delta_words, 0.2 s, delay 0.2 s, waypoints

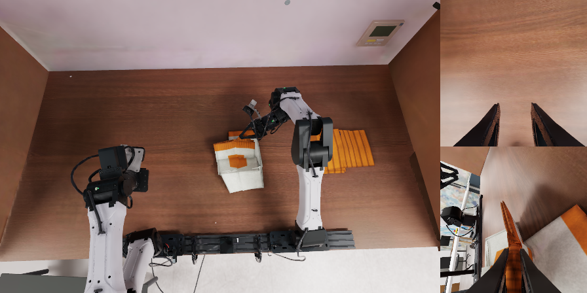R 92 822 356, -85 40 -35, 18 83 53, 12. L -263 743 182, -9 92 37, 99 11 -3, 31. Camera 901, 1 93 36, 100 -1 0

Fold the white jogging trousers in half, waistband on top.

R right 3 down 7 away 3 tipaway 1 close 12 L left 1 tipaway 0 open 1
